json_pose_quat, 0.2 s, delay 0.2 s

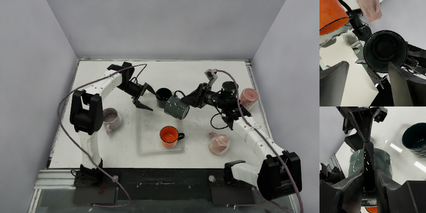R 293 -97 251, 49 85 -18, 60 -49 -63, 14. L 310 42 190, -24 -81 -54, 69 -53 49, 60. Camera -175 8 962, 51 1 -86, 0 -100 -1
{"right": {"position": [0.293, -0.097, 0.251], "rotation": [0.490, -0.758, -0.132, -0.410], "gripper": 0.014}, "left": {"position": [0.310, 0.042, 0.190], "rotation": [0.392, 0.830, 0.283, -0.277], "gripper": 0.060}}

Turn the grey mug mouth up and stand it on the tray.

{"right": {"position": [0.299, -0.095, 0.283], "rotation": [0.501, -0.716, -0.160, -0.459], "gripper": 0.000}, "left": {"position": [0.311, 0.040, 0.209], "rotation": [0.429, 0.809, 0.271, -0.297], "gripper": 0.061}}
